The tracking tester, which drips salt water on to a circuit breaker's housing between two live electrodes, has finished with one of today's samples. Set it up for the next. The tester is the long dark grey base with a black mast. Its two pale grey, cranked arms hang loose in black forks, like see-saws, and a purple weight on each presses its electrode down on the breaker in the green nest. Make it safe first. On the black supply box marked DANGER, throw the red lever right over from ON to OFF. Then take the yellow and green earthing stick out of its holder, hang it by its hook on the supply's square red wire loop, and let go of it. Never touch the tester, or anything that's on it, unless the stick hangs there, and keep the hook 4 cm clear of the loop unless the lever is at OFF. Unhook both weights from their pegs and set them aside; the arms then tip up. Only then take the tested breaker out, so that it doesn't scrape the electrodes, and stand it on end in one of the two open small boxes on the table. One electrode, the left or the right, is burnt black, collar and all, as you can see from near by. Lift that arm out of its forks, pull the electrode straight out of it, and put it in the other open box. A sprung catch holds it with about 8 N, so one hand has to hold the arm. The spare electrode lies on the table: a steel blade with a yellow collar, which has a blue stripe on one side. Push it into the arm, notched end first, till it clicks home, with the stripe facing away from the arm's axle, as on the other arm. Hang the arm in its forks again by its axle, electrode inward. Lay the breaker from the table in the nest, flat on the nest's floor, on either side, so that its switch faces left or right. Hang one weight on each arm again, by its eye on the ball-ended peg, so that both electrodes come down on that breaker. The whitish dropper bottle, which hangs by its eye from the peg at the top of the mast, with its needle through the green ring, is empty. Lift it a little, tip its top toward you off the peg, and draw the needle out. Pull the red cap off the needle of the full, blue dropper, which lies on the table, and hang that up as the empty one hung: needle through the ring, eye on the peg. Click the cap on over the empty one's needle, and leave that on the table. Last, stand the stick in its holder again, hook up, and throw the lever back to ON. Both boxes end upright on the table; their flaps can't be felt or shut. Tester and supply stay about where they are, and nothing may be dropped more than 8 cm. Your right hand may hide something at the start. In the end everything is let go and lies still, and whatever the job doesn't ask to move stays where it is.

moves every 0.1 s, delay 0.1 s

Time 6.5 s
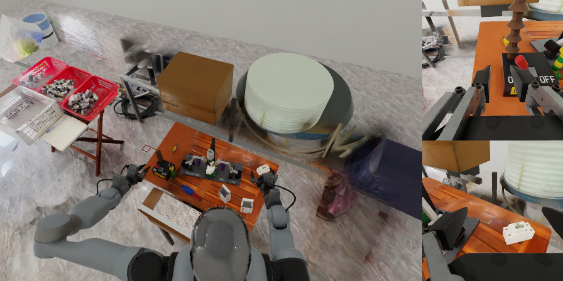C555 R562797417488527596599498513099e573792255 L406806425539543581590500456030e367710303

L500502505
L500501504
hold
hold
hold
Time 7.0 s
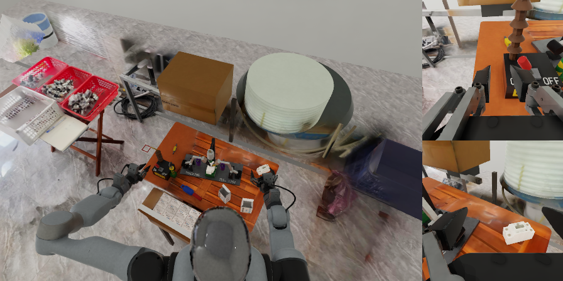C555 R562797417488527596599498513099e573792255 L406807427539543581590500456030e368710305

hold
L503503504
L506506509
L507508511500501500500
L505507511
L505508510
L505506509
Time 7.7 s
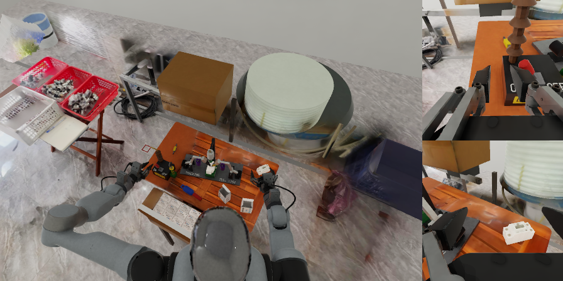C555 R562797417488527596599498513099e573792255 L409810431540543581589500455030e370710311

L507503502
L509500497
L514499494
L515498493
L518499491e497503492
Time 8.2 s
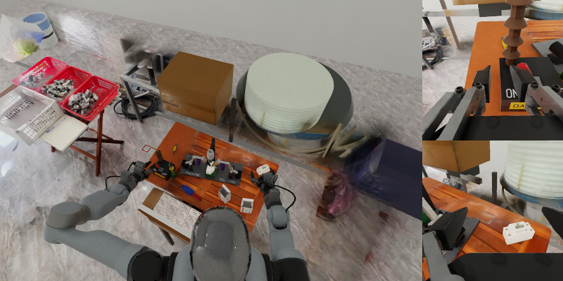C555 R562797417488527596599498513099e573792255 L412810432539543582590501457029e371711314

L520500489e497504493
L519500489
L518500490
L516499491
L513499492
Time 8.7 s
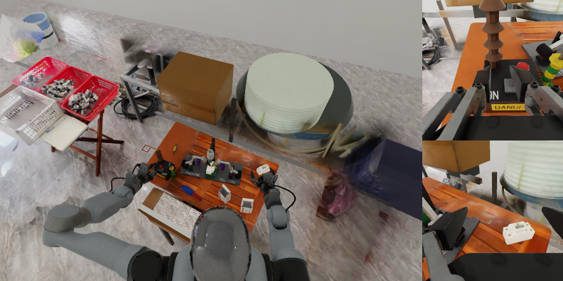C555 R562797417488527596599498513099e573792255 L419810429539543581590501456029e370711311

L512500493
L511500494
L511500494
L508500495
L504501496
